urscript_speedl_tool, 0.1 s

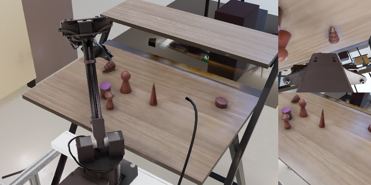R -100 591 1028, 46 73 50, -56 -19 80, 10. Camera 680, 0 59 81, 100 0 0

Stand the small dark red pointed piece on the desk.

speedl(in_tool([0.005, 0.079, 0.064, 0.00, 0.35, -0.55]), a=5)
rq_move(1)
